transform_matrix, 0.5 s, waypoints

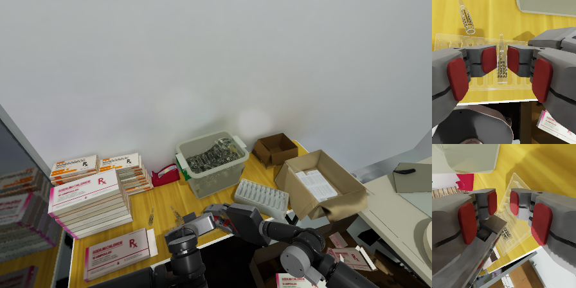R 517 20 39, 49 66 -57, -34 -46 -82, 29. L 486 72 38, 55 3 -83, 33 -93 19, 17. Base. Camera 79 -2 814, 75 0 -66, 1 -100 1
right matrix: 0.807 -0.335 0.486 0.517 -0.590 -0.464 0.660 0.020 0.004 -0.820 -0.572 0.039; gripper: 0.029
left matrix: 0.768 0.328 0.550 0.486 0.378 -0.926 0.025 0.072 0.517 0.188 -0.835 0.038; gripper: 0.017
base: 0.000 0.000 0.000

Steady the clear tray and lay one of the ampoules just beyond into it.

right matrix: 0.807 -0.335 0.487 0.517 -0.591 -0.464 0.660 0.020 0.005 -0.820 -0.572 0.039; gripper: 0.030
left matrix: 0.769 0.327 0.549 0.483 0.378 -0.926 0.022 0.071 0.515 0.190 -0.836 0.033; gripper: 0.025
